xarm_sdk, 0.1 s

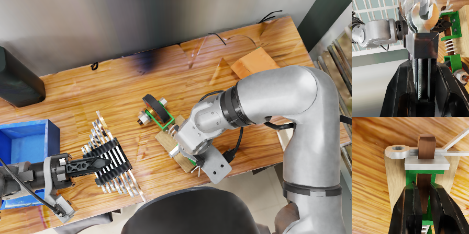R 208 -57 47, 6 -3 -100, -45 89 -6, 12. L 208 119 152, -6 -99 -12, 12 12 -99, 19. Camera 87 15 698, 30 -8 -95, -27 -96 0
right.set_servo_cartesian([208.2, -56.5, 47.1, -176.8, 2.0, -153.4])
right.set_gripper_position(127)
left.set_servo_cartesian([207.8, 119.5, 151.8, -97.1, 6.2, 176.0])
left.set_gripper_position(203)

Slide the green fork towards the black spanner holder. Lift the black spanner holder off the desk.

right.set_servo_cartesian([193.3, -36.8, 49.1, -178.6, 2.4, -158.9])
right.set_gripper_position(0)
left.set_servo_cartesian([208.0, 122.3, 165.3, -92.6, 8.9, 176.1])
left.set_gripper_position(0)
